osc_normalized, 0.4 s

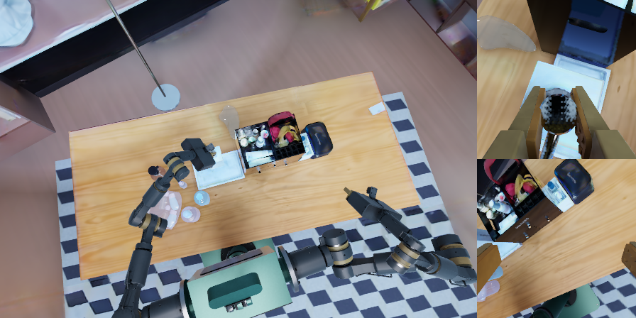R 182 -501 489, 58 -1 -82, -52 -77 -36, 72. L 552 -54 264, 14 -54 -83, -97 -26 1, 15. Camera 227 -75 1475, 21 -7 -98, -31 -95 0

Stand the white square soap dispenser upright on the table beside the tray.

[0.000, 0.000, 0.000, 0.000, 0.000, 0.000, -1.00, 0.039, 0.466, 0.305, 0.000, -0.001, -0.001, 0.87]
